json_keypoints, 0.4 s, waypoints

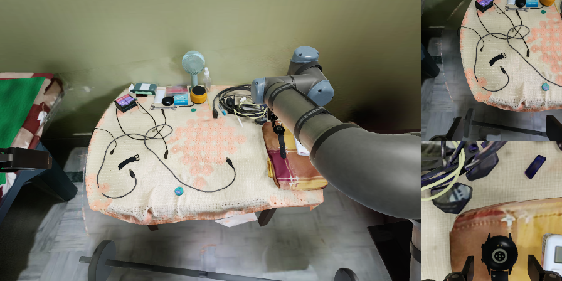R 760 -322 69, -1 0 -100, -7 -100 0, 61. L 374 310 421, 48 -2 -88, 0 -100 2, 88. Camera 146 -4 762, 62 -3 -79, -4 -100 0
{"right": {"points": [761.7, -321.5, 189.4, 763.1, -281.3, 69.3, 757.4, -362.4, 69.6]}, "left": {"points": [316.0, 312.0, 526.6, 373.8, 256.2, 422.5, 373.5, 363.7, 420.2]}}

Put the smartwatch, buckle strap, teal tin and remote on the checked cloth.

{"right": {"points": [761.4, -321.7, 212.1, 763.9, -281.3, 92.0, 758.2, -362.4, 92.2]}}
